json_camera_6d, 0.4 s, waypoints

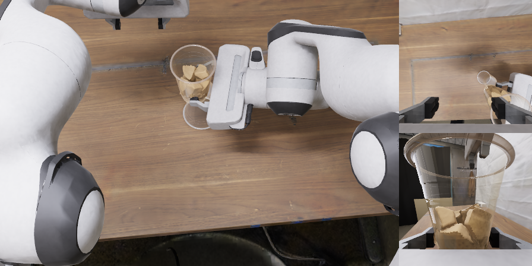R -3 -106 1101, -97 -6 25, 17 -89 42, 70. L -121 -219 994, -2 43 90, 100 -2 3, 76. Camera 1145, 0 -43 -90
{"right": {"position": [-0.003, -0.106, 1.101], "rotation": [-0.191, -0.451, -0.872, 0.166, -0.890, 0.424], "gripper": 0.070}, "left": {"position": [-0.121, -0.219, 0.994], "rotation": [-0.036, -0.902, 0.430, 0.999, -0.024, 0.032], "gripper": 0.076}}

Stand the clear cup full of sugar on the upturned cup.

{"right": {"position": [0.008, -0.124, 1.115], "rotation": [-0.175, -0.449, -0.876, 0.130, -0.893, 0.431], "gripper": 0.069}, "left": {"position": [-0.120, -0.223, 0.996], "rotation": [-0.018, -0.900, 0.436, 1.000, -0.019, 0.000], "gripper": 0.078}}
